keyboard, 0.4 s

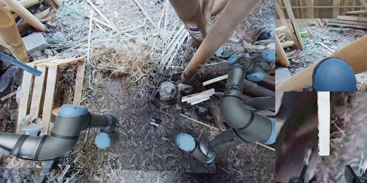R 823 952 417, 12 99 11, -29 -7 95, 59. L -759 438 341, 3 40 91, 100 -1 -2, 33. Camera 1141, -4 97 25, 100 4 0

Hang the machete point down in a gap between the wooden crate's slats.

R> d1 w1 L> x33
